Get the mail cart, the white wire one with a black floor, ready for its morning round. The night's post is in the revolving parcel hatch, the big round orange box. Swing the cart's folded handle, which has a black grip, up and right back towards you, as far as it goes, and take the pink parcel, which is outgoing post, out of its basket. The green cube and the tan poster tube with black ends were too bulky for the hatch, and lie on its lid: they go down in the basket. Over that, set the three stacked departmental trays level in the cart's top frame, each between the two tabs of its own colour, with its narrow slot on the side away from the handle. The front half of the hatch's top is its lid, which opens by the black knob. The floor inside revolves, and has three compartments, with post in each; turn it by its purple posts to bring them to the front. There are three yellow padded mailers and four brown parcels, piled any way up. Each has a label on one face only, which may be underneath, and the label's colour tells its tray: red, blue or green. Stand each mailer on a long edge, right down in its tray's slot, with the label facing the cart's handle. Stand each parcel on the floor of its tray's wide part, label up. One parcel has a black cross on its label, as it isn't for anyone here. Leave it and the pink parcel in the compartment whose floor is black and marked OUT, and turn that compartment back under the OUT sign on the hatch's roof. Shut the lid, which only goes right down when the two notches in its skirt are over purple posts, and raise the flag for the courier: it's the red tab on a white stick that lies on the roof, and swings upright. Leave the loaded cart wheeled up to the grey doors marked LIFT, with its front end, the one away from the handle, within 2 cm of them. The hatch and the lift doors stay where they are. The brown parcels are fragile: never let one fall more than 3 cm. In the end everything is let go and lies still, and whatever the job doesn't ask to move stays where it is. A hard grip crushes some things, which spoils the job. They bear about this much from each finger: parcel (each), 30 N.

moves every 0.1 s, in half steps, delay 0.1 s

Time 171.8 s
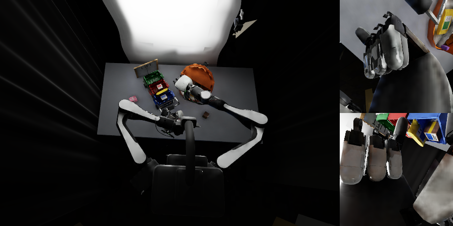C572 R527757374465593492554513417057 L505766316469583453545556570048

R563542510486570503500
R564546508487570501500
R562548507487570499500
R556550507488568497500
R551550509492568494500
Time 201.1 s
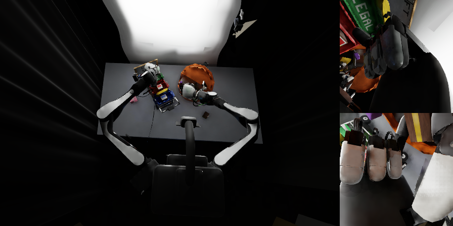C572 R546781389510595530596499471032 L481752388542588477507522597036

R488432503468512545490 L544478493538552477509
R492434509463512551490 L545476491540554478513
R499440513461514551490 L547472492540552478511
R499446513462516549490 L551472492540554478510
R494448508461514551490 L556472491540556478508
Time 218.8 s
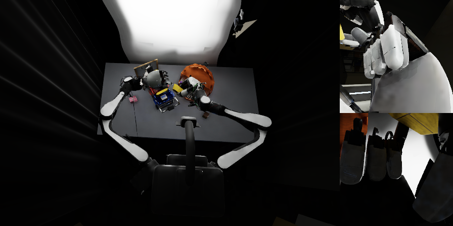C572 R523744371412544516472477407044 L505735375568564463568426498028

hold
hold
hold
hold
L516500494496498485500
L531498485491496470500
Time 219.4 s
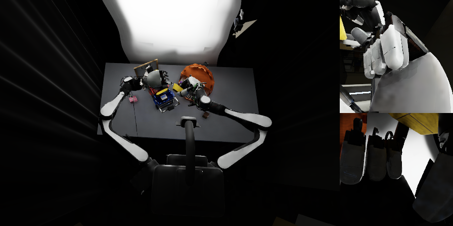C572 R523743371411543516472477407044 L505735375569562464566425498028

L543512475490498478500
L553524468494502489500
L546526474
L537524481
L522512490
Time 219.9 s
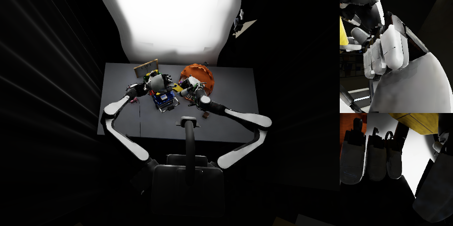C572 R523743371411543516472477407044 L513738371577553464557418502028

L511504494
L505500498498500499473
L504500500497500501473
L503502499499500502486
L503502499500500500488
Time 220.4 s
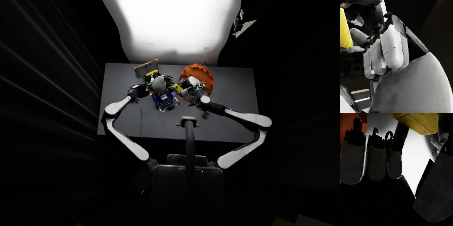C572 R523743371411543516472477407044 L515739370577552463557418502016

L503500499500500500488
L503500499500500500488
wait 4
R500500500500500500519
R500500500500500500519
R500500500500500500513
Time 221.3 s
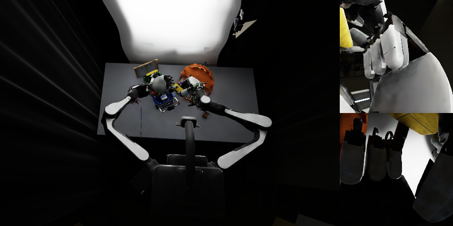C572 R523743371411543516472477407046 L515740370577552463557418503016

R500500500500500500509
R500500500500500500507
R500500500500500500506
R500500500500500500505
R500500500500500500505
R500500500500500500505
R500500500500500500505
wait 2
R521490496
R543480492
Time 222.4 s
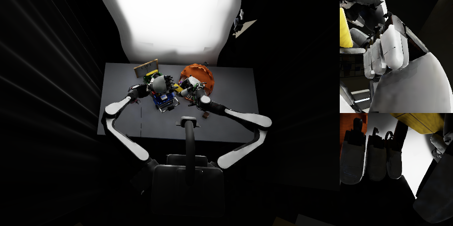C572 R523743371411544516472477407053 L515740370577552463557418503016

R560470491499496493500 L483496510482486492490
R567466492496492483500 L465492520464470487490
R545466497493486471500 L448492525451460483490
R522470501491480461500 L439488530447454481490
R502470505487476455500 L438490532445452481490
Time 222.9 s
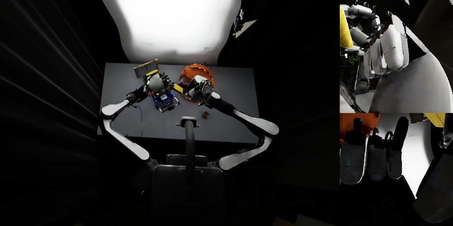C572 R536739368421561505477477405053 L510738374588535469545417534016

R492470503486472451500 L441492531444452478490
R490470502486472451500 L442500529444452478490
R489474500485472450500 L442508529441454479490
R487482501490484472500 L442518529441454479490
R481490503497496492500 L442522529444454478490
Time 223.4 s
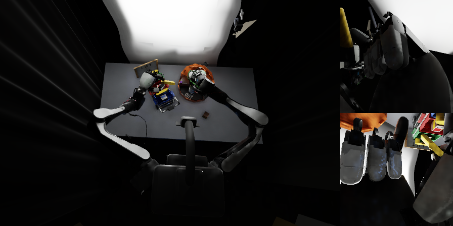C572 R538734368456588481489474404053 L496739382600509498507441580016

R493498501 L442530527444454478490
L444534528442454477490
L447534527445454476490
L449536528446454474490
L469542517465470480490
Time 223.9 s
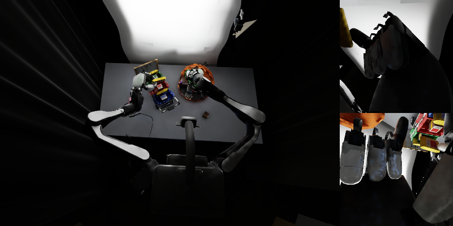C572 R536733368458588479490473404053 L481748389593501537464485592016

L488544508484486487490
L499532502494498498490
L503516499
hold
hold
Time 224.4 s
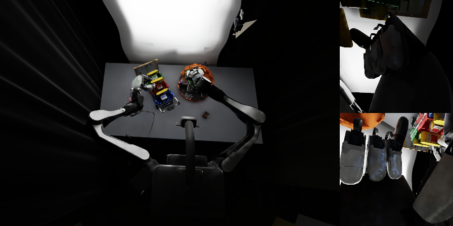C572 R536733368458588480490473404053 L479755390589499546454500589016

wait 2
L499496502496498509490
L499494502493494517490
L501492503493494512490
L505502498494496508490
L503514497499498497490
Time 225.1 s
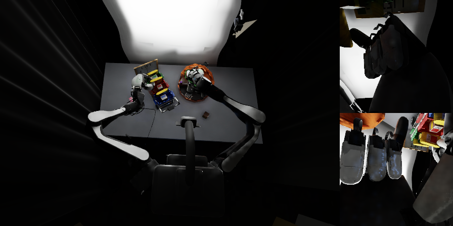C572 R536733368458588480490473404053 L478755391587511548452498588016

L503522499503498488490
L502532496505502489490
L500532496507502490490
L499530497504500495490
L501532498503500499490
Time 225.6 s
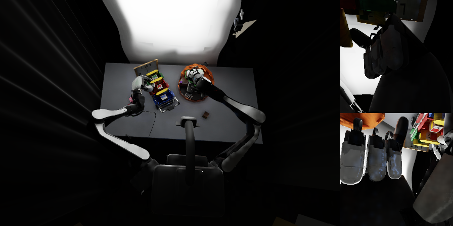C572 R536733368458588480490473404053 L479759391587500549451500587016

L501522498
L501510498
hold
hold
hold
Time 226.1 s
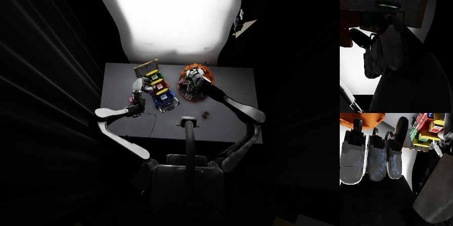C572 R536733368458588480490473404053 L479763390587500549451499587016

hold
L500500500500500500522
L500500500500500500522
L500500500500500500516
L500502500498502499511
L500502500498502499507
L500500500500500500506
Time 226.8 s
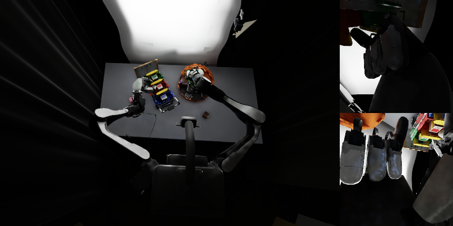C572 R536733368458588480490473404053 L479762391587499549451499587027

L498500499500500500505
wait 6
L486486492
L470474483
L454458480501504503500
L449452478502510505500
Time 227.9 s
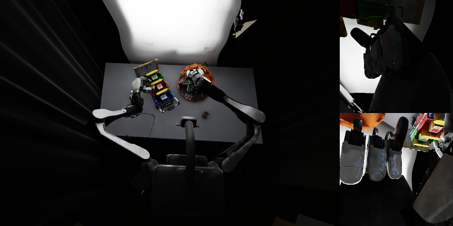C572 R536733368458588480490473404053 L476759389588498548452500588028

L450472479497534518509
L453496482489554530509
L444524483475554542516
L437538479467548547514
L438542478458530547521
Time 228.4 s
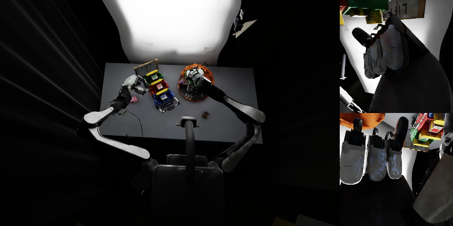C572 R536733368458588480490473404053 L467757383597517515484506599037

L432550475456520557517
L438544473455506555518
L446540474459496554514
L440548476471490572510
L444546478479486580507
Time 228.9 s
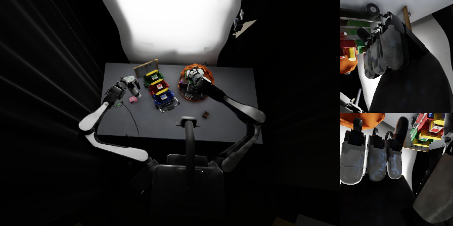C572 R536733368458588480490473404053 L453766377584554494485534593055

L449540478491486586505
L459534480502490586505
L475532483514498578500
L484534487521504572500
L493540491516508553500
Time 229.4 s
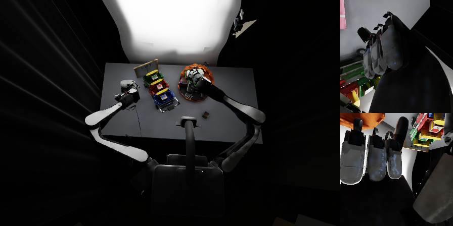C572 R536733368458588480490473404053 L441775373534594503455514588058

L503544499511508531500
L506530501503506512500
L503512499
hold
hold
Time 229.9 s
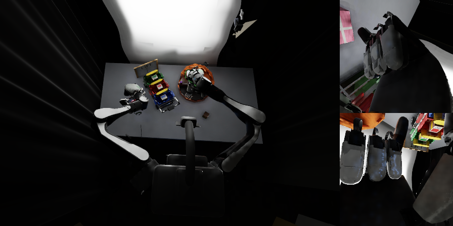C572 R536733368458588480490473404053 L442781372516598508457500590058

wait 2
L494500508500496500500
L488500517500494500500
L489516515
L500530511
L507540503
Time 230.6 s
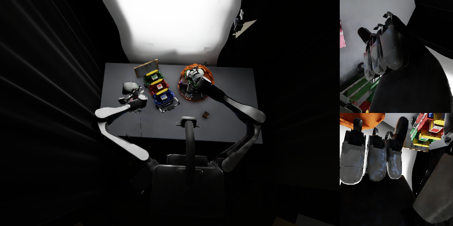C572 R536733368458588480490473404053 L439782375515598510454498589058

L507540499
L505532498
L505524498
L503514499
L503508499
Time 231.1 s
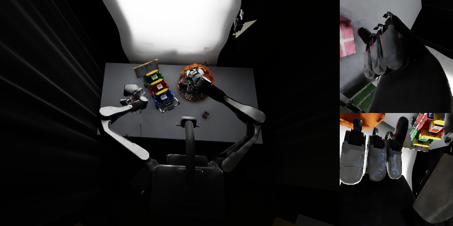C572 R536733368458588480490473404053 L439789375515598509454499589058

L503504499500500500460
L503504499500500500460
L503504499498500499468
L503502499498500499484
L503502499500500500486
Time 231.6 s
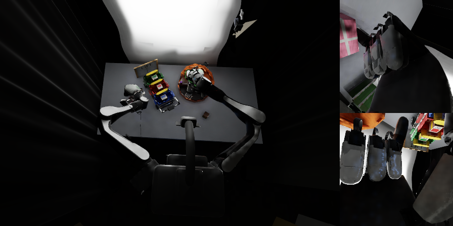C572 R536733368458588480490473404053 L440790375515598509454499589033

L501500498500500500486
L503500499500500500486
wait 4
R518512488504502500500 L502484501
R540526478512504498500 L502466501
R575550456517506496500 L526438505501508498490
R602568441520510493500 L545416513503516499490
R611574435521512492500 L575404519503524497490
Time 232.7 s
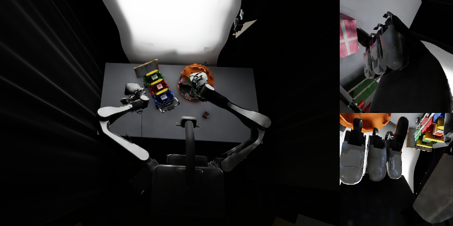C572 R544738364457590490487483402053 L443782375515599506458500591033

R609572434519510491500 L592402518503530497490
R596560439517508492500 L603400518504532495490
R585552445512508492500 L606400517502532494490
R554532465505504493500 L603400518502530496490
R528514480499500493500 L608402518502532494490
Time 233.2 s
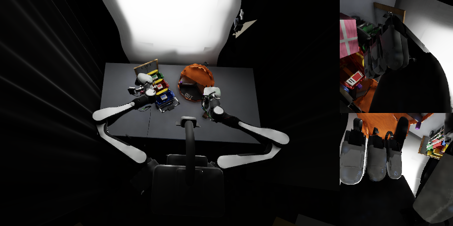C572 R564752353461592509477499403053 L465758380516599503484500599033

R507502494 L618414518501534494490
L625424519500536496490
L637464520500538496490
L642496524502538494490
L637540522501536498490
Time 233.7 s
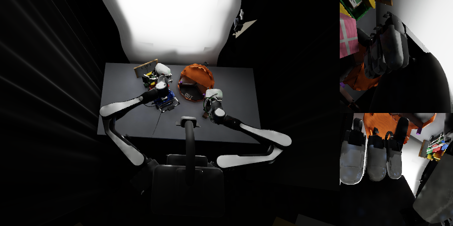C572 R567753351463592509477500403053 L493741385519598499514498599033

L631568520500534500490
L625582519500532500490
L622584520500532500490
L618580520502530501490
L618580518502530501490
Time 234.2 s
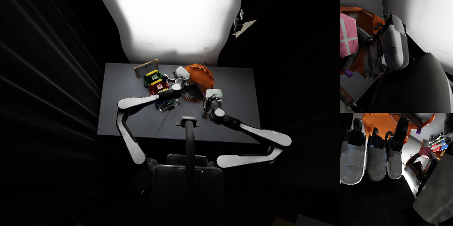C572 R566753351463592508477500403053 L523758390519598494539498592033

L603572514502526501490
L588564512501522498490
L554556506501512498490
L524552504
L503532503
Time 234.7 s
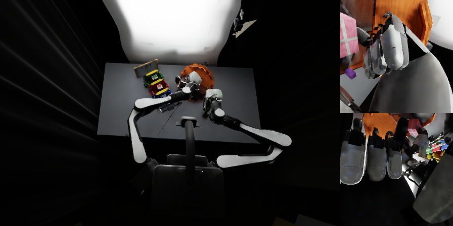C572 R566753351463592508477500403053 L543774392519598491554497584033

L498510506
L498498506
L499494506
L500494504
L498496504
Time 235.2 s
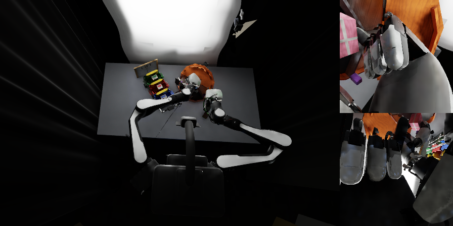C572 R566753351463592508477500403053 L542778392518598491554498584033

L499496502
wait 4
L499518497502500501490
L497534497
L497542497
L496550494501500503490
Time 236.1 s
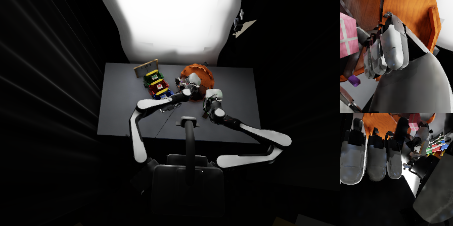C572 R566753351463592508477500403053 L542780393519598493554496584033

L500530496
L501512498
L501504498500500500519
L501504498500500500519
L499504497499500502513
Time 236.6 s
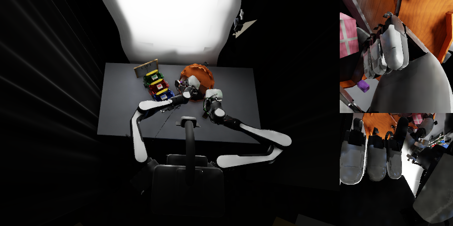C572 R566753351463592508477500403053 L542785393518598494554496584035

L499504497497500501508
L501504498498500499506
L500502500500500500505
hold
hold
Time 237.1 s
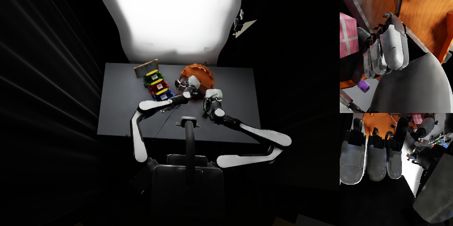C572 R566753351463592508477500403053 L542786392518598493554496584042

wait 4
R510520491498510495505 L498482499
R521542483496518489505 L498464499
R533574469491528481507 L500444500
R538596458489534476507 L497432501
R535600459487532475508 L459428484499484493500
R528594464488528477507 L423430467496468489500
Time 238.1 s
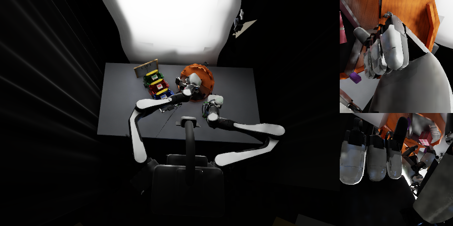C572 R574767345475596511457499410056 L542775391518598494553496584042

R510576482493516486506 L385430459494458489500
R496564494494506493505 L368428454494452489500
R493536501 L361424453496450489500
R495516502 L365424450497450488500
R497504503 L374428450495454487500
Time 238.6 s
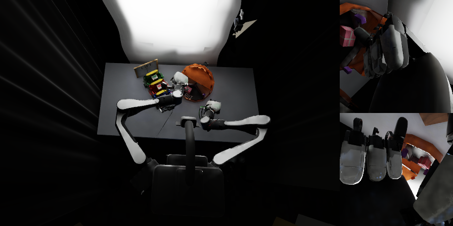C572 R575781342484598508448499415058 L517758380530595498521496598042

L377432451494456489500
L396444459496462489500
L411454464497466492500
L448476480497480497500
L480492491499492497500
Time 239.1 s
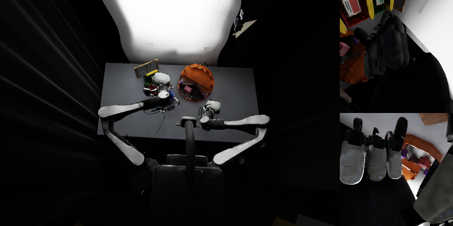C572 R575781342485598508448499415058 L494744371538592506489499599042

hold
hold
hold
hold
R491498507
R481498514
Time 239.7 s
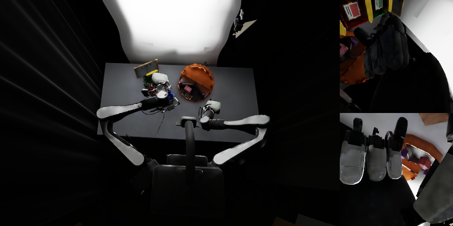C572 R575781343485598508448499415058 L492743370538592506487499599042

R476510516
R477524514
R484536506
R493542501
R499536497
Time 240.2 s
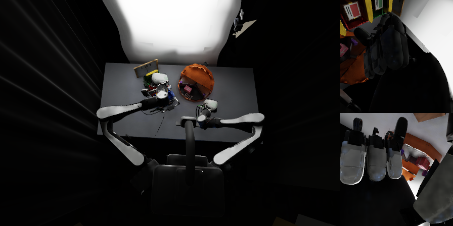C572 R572785346484598509447500415058 L492743370539592506487499599042

R499528497
R499516497
R498508499
R500502500500500500460
R500500500500500500460
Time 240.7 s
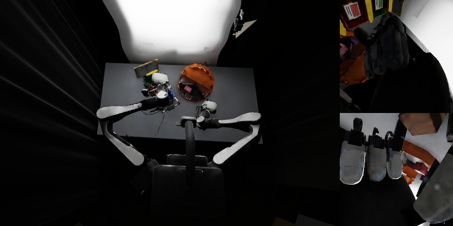C572 R572789345485599509447500415055 L492743370539592506487499599042

R500500500500500500469
R500500500500500500486
R500500500500500500486
R498500499500500500486
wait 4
R499480502
R498460506
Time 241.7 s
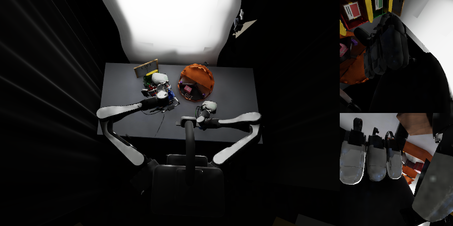C572 R572789345485599508447499415034 L492743370539592506487499599042

R479450548
R466450588
R450456622506502502490
R437462632
R432466627
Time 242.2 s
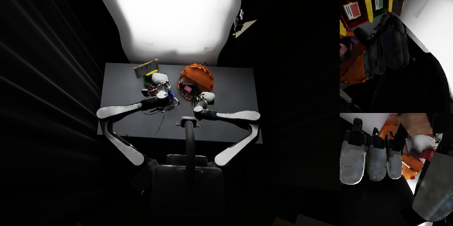C572 R566779361487599508447500415034 L492743370539592506487499599042

R433468624
R443478602
R454486582
R469512547
R483532525
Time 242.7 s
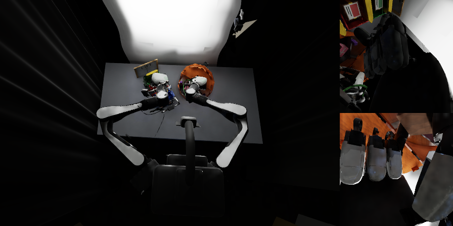C572 R554774385485599509448500415034 L492743370539592506487499599042

R494528508
R500514500
hold
hold
hold
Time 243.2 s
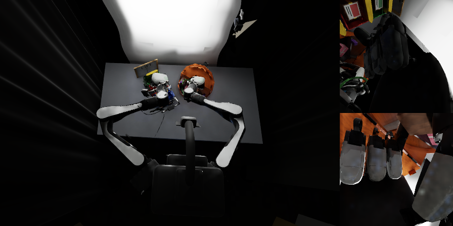C572 R552778386485599508448499415034 L492743370539592506487499599042

R503514499499496502490
R505530498499490506490
R506540496499492506490
R512540497
R509524499
R506508501
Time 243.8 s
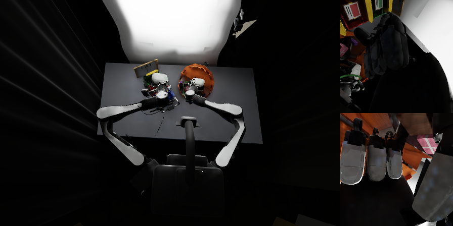C572 R553785386482598508451498413034 L492743370539592506487499599042

R500502500498500499523
R498502499500500500523
R498502499500500500517
R499502497500500500511
R498500499500500500508
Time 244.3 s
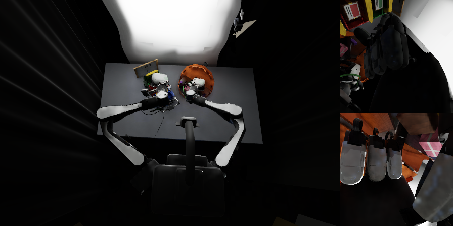C572 R554785386482598508451498413044 L492743370539592506487499599042

R500500500500500500506
R500500500500500500505
R500500500500500500505
R500500500500500500505
R500500500500500500505
R500500500500500500505
R500500500500500500505
hold
R500480500 L473500502
R500458500 L448502504
R499440502 L421502505
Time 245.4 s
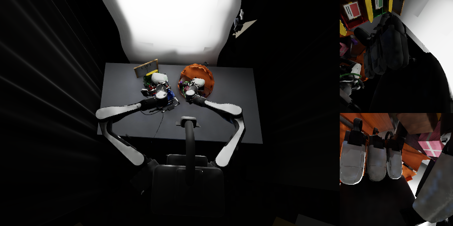C572 R553784386482598507452497413047 L491743370539592505488499599042

R505430504 L411500505
R527440488497488481500 L437500504
R544452469492472464500 L471500501
R555466454488462451496
R560470447486460446500
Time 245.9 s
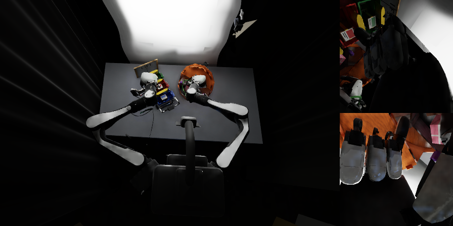C572 R558771383500600502465501406047 L477743371539592506486499599042

R560476447487460449494
R559482449488462453495
R541508470492476468500
R524530489496488485500
R512526497496496494500
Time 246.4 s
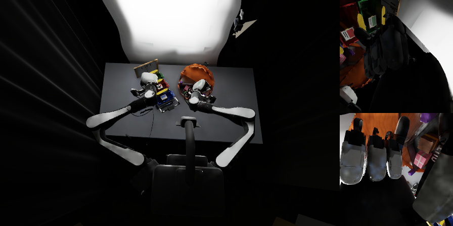C572 R570767373537593498493501400045 L477743371539592506486499599042

R504512500
hold
hold
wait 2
R489502515
R478502530
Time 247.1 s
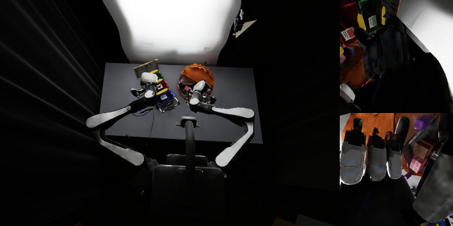C572 R571770373539592497494499400045 L477743371539592506486499599042

R473510536
R475520537
R495536522
R509546508
R519546497
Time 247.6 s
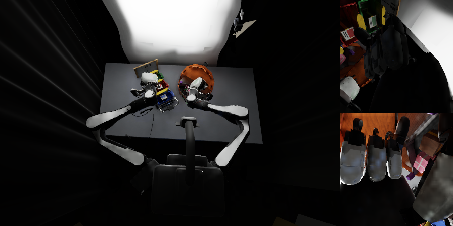C572 R567774380538592498495500400045 L477743371539592506486499599042

R519538497
R511518500
R504506500
R500502500501500498460
R500500500500500500460
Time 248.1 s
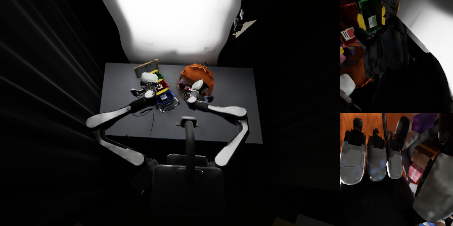C572 R570780380539592497494500400037 L477743371539592506486499599042

R500502500500500500473
R499500502502498501486
R499500502500498500486
R499500502500498500486
hold
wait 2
